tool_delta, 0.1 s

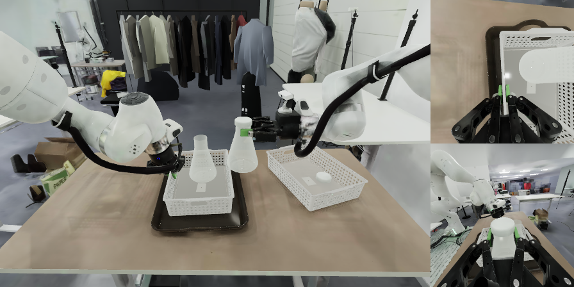R 75 309 668, -100 0 5, 5 0 100, 47. L -173 488 682, 9 93 35, 99 -11 3, 7. Camera 553, -2 47 88, 100 4 0

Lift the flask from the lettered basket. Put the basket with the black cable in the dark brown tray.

R501487530499500500460 L498500505499500500525
